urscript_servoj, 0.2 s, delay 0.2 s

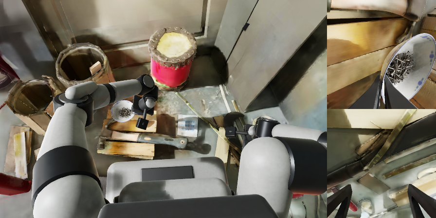R joints -41 83 -80 -116 4 40 -33, 240 -364 157, -5 -10 -99, 95 -31 -2, 72. L joints -61 14 -87 -67 -46 -37 -84, 420 129 177, 6 59 -81, 10 80 59, 5. Camera 14 21 990, 45 -3 -89, -7 -100 0
servoj([-0.7233, 1.4523, -1.4001, -2.0331, 0.0715, 0.7020, -0.5712]) # right
rq_move(51) # right
servoj([-1.0719, 0.2506, -1.5198, -1.1683, -0.8094, -0.6525, -1.4627]) # left
rq_move(240) # left

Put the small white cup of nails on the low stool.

servoj([-0.6505, 1.5887, -1.4398, -1.8780, -0.0165, 0.5379, -0.4929]) # right
rq_move(48) # right
servoj([-0.9861, 0.1331, -1.5304, -0.9976, -0.8905, -0.6406, -1.3933]) # left
rq_move(255) # left
